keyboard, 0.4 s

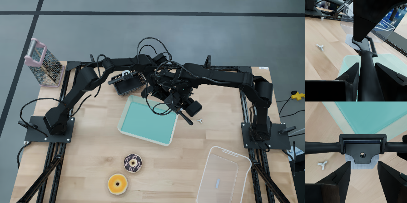R 125 901 396, -2 100 -3, -65 1 76, 31. L 73 926 426, 56 20 -81, -71 -40 -59, 18. Camera 1029, 1 91 41, 100 -1 0

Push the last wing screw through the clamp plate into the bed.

R> d24 r11 s9 k1 e42 x1 L> x18
